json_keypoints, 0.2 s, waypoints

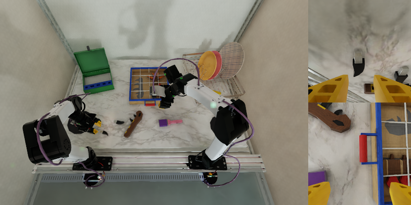R 317 -54 150, 13 47 -87, 99 1 15, 66. L 183 303 50, -8 -37 -93, 95 -30 4, 27. Camera -116 -2 854, 51 -2 -86, -1 -100 2
{"right": {"points": [301.0, -110.7, 254.8, 274.7, -54.2, 143.6, 359.3, -53.6, 156.9]}, "left": {"points": [192.6, 346.6, 161.3, 205.4, 295.5, 50.9, 160.4, 309.8, 49.2]}}

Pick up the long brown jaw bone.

{"right": {"points": [295.8, -65.0, 241.3, 244.4, -31.9, 129.3, 323.4, 3.7, 137.3]}, "left": {"points": [190.7, 344.8, 163.2, 202.8, 293.7, 52.7, 157.2, 308.1, 51.4]}}
